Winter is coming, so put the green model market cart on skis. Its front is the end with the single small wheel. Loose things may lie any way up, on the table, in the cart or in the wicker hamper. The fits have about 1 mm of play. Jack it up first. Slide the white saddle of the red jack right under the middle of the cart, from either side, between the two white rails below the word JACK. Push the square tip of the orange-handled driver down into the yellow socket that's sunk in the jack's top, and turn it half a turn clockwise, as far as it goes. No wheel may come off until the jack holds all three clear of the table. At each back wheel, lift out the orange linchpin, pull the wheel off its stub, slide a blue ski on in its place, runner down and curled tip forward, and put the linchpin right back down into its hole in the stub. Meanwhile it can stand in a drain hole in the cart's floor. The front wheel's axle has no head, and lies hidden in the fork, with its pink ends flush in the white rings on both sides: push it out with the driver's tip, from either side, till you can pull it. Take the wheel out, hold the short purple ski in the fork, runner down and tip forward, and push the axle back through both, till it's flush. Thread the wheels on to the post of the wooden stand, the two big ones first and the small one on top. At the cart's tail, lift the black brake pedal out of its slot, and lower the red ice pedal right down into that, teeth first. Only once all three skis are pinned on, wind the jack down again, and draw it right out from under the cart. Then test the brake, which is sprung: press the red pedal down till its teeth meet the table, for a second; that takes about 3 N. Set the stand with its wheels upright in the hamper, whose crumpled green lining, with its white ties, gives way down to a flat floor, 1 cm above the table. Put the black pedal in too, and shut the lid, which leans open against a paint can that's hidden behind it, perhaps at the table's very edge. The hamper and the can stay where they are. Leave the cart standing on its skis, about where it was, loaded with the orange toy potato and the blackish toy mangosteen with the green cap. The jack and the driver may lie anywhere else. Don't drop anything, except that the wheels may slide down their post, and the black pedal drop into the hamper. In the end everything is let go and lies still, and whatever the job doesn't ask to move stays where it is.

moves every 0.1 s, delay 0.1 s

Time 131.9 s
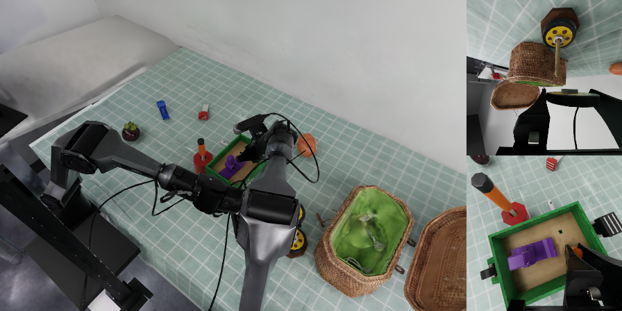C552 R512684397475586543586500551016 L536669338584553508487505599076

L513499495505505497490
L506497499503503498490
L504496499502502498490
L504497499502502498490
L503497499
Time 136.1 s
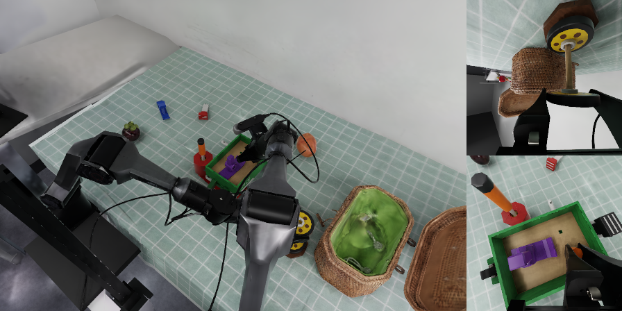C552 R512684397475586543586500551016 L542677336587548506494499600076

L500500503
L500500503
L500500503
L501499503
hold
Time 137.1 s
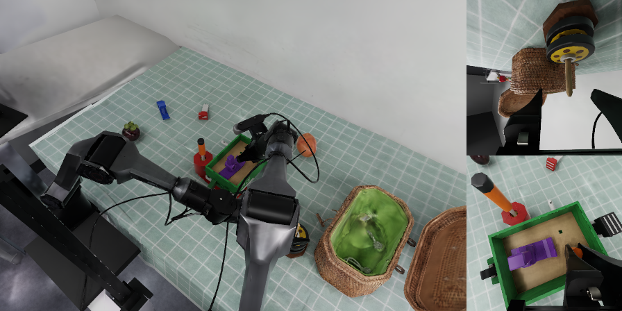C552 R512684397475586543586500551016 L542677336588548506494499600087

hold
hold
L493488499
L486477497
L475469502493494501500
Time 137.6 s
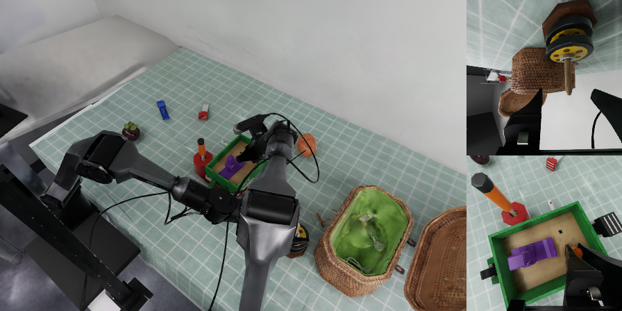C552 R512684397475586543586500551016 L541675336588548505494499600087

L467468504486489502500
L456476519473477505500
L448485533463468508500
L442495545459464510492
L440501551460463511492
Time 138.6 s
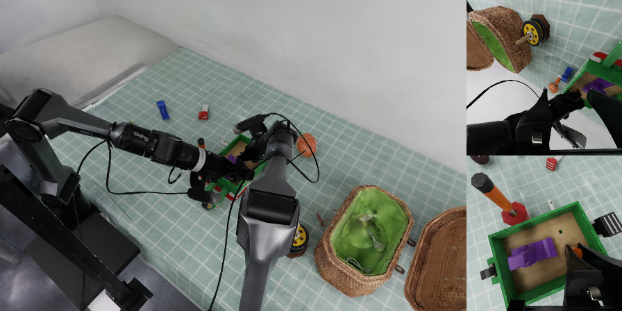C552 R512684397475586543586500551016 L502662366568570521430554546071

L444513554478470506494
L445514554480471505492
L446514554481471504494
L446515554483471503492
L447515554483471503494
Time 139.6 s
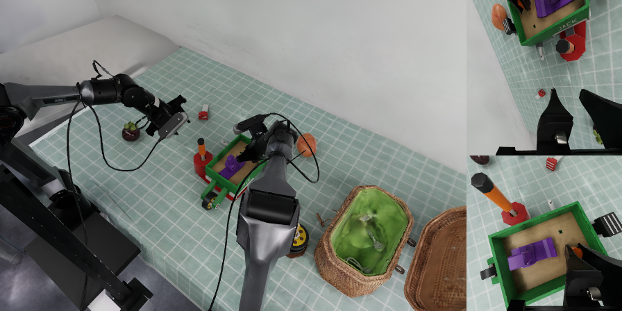C552 R512684397475586543586500551016 L458670415542586530431551450043

L452521553480466494500
L455521554479464491500
L457520555478463488500
L460522556476462484500
L462524555475461481500
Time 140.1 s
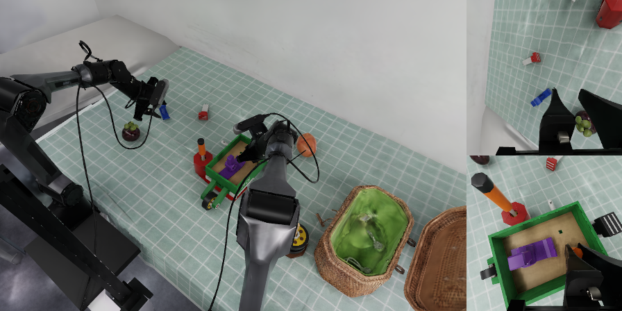C552 R512684397475586543586500551016 L438676439538589528474539412042

L468526554474461478500
L473528553474461475500
L486526542479469478500
L497524530483477482500
L504515514489488489500
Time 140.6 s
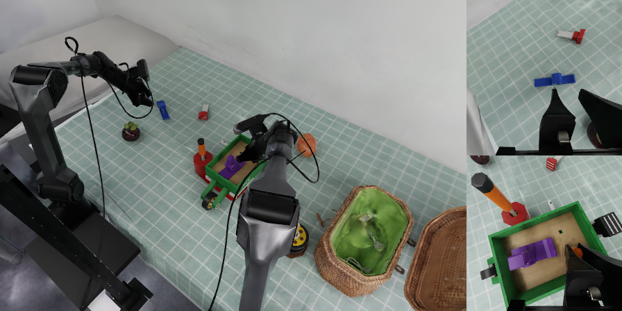C552 R512684397475586543586500551016 L424687463548584525531510406042

L506508504493495494500
L505503498496499497500
L504502497497499498500
L503503497497499498500
L503503497497500498500
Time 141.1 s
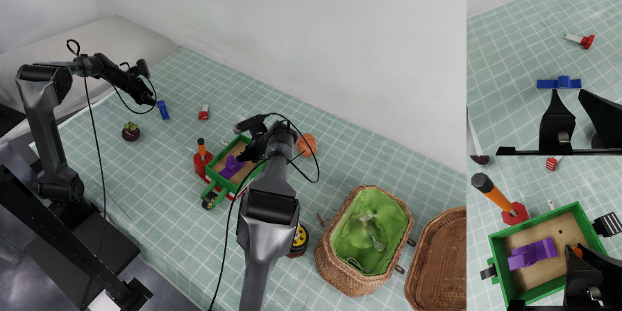C552 R512684397475586543586500551016 L425689466551582524538504408042

L503503496497500499500
L502502497
hold
hold
hold
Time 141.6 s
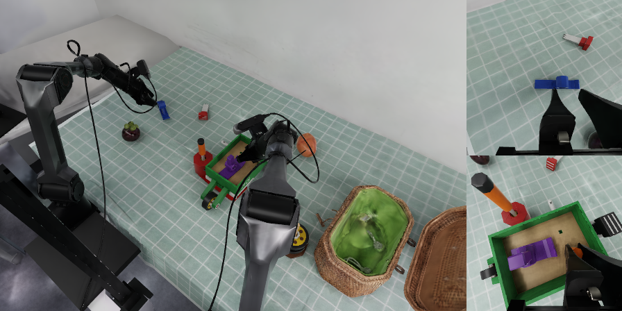C552 R512684397475586543586500551016 L426689465552582523539501408042

L507510503
L514519506
L518524508
L519524509
L512514508503499500500
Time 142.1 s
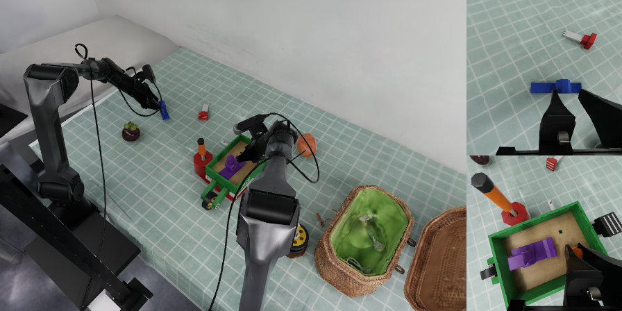C552 R512684397475586543586500551016 L430696465553583520538498408042

L506506507503499500500
L501500505503499500500
L500500503
L500500503
L500500502
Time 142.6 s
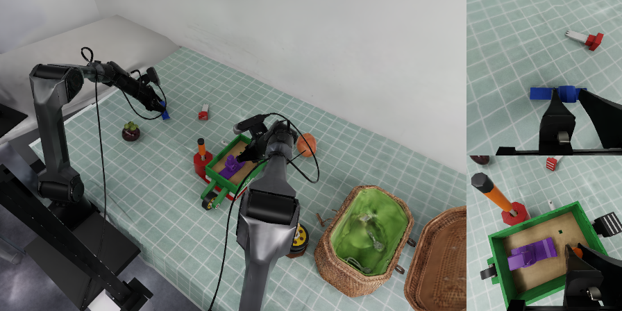C552 R512684397475586543586500551016 L432698467553582521539499408042

hold
hold
hold
hold
hold
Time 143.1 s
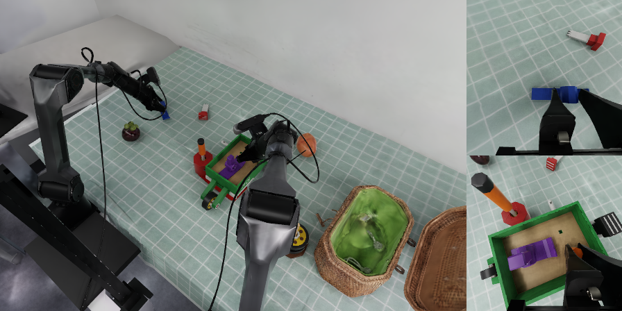C552 R512684397475586543586500551016 L432698467553582523539500408042

L500499500500500500474
L500499500500500500474
L500499500500500500487
L500499500500500500492
L500499500500500500492
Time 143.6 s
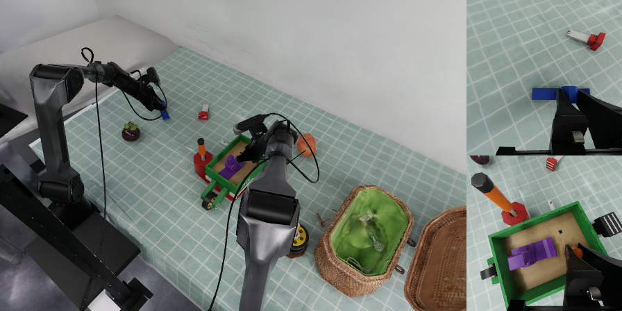C552 R512684397475586543586500551016 L432698467553582522539500408025

L500500500500500500492
L501486499500501500490
L502473497500502500490
L517461485501516501490
L533455472502530501490
L549464456500538501490
L556476447499540501490
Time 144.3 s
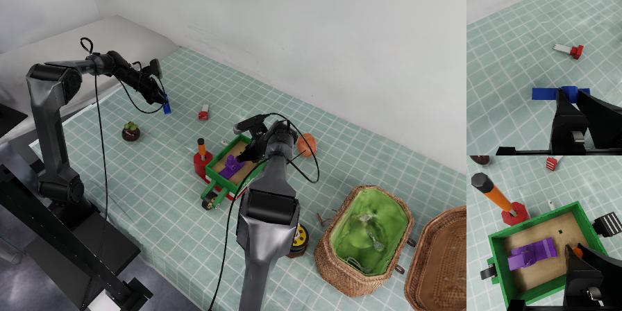C552 R512684397475586543586500551016 L439687463556582514523502403025

L560491444498536501490
L560501445498533501490
L559514447498532502490
L558522448498532502490
L554529450499533502490
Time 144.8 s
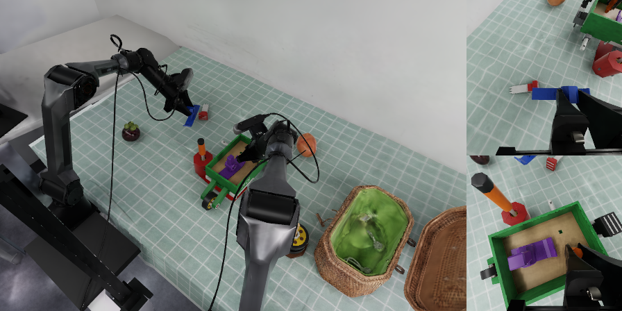C552 R512684397475586543586500551016 L465684441556581485474500403025

L550532451501534501490
L539528460501528501490
L529523469501521501490
L515513483500512501490
L504506493500506501490
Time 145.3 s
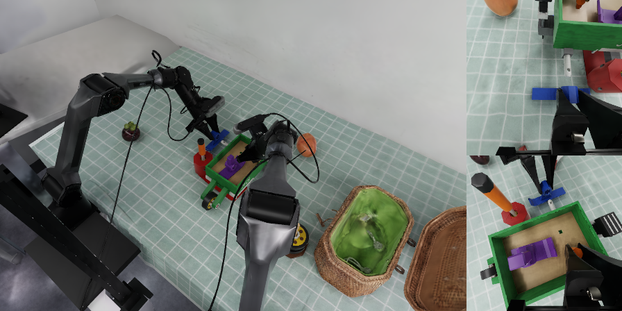C552 R512684397475586543586500551016 L484695424546582466440501420025

L498502498500503501490
L497501500
L497501500
L496501501
L497502500
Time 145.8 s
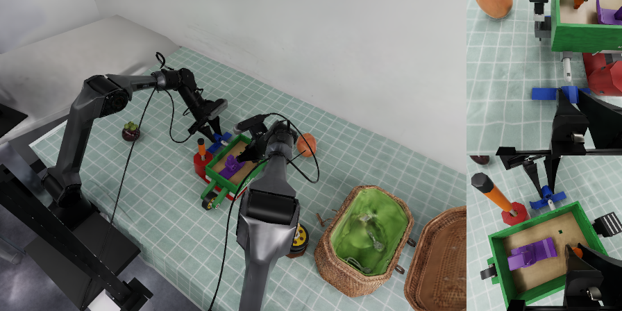C552 R512684397475586543586500551016 L485696423545582465437501422025

L498502500
hold
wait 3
L502501500
L504501499500499499490
L505501498
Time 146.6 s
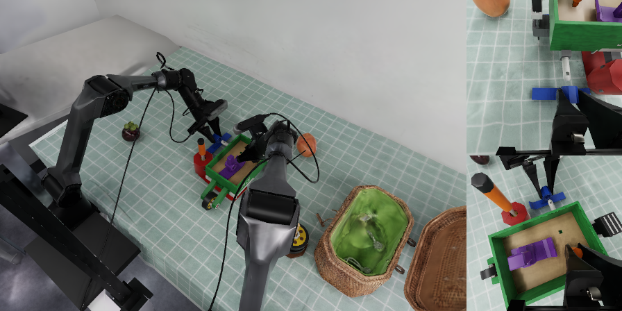C552 R512684397475586543586500551016 L485696423544582464436500423025

L506501497
L505501498
L505501498
L505501498
L505501498
L504501498
L502501499
hold
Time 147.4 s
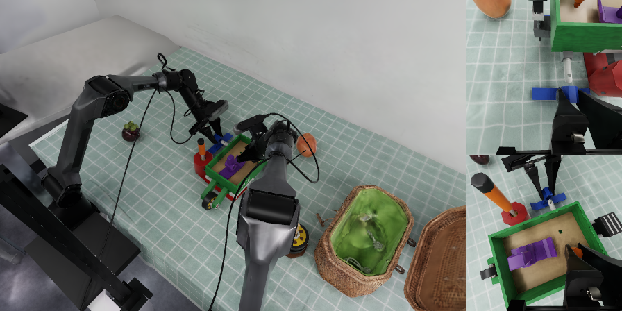C552 R512684397475586543586500551016 L486697423545582465437501423025

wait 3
L501500499
L502500498
L502500497
L502499497500499501490
L503499497
L503498498
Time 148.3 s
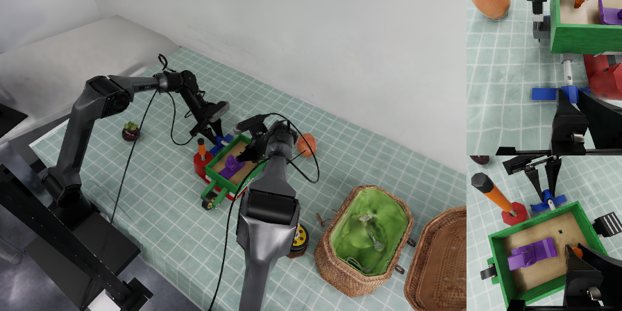C552 R512684397475586543586500551016 L487697421545582464437501422025

L503498498
L503498498
L505498496
L507498494
L507498495
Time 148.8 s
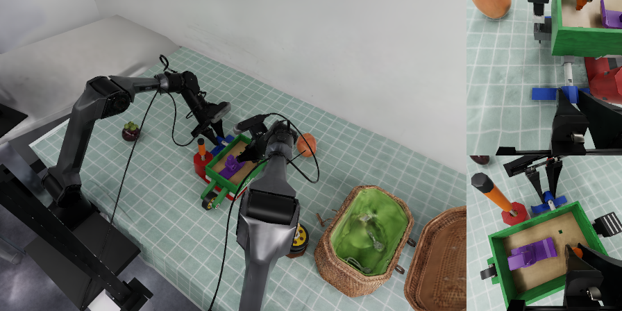C552 R512684397475586543586500551016 L488697421545582465438500422025

L506498495
L505498496
L505499496
L505498496
L505498496
L504499496
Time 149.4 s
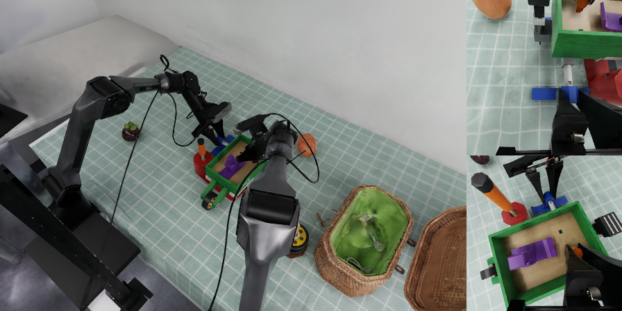C552 R512684397475586543586500551016 L489697420545582465438500421025

hold
L497500503
L497500503
L497499503
L497500503
L498500502
L498500501
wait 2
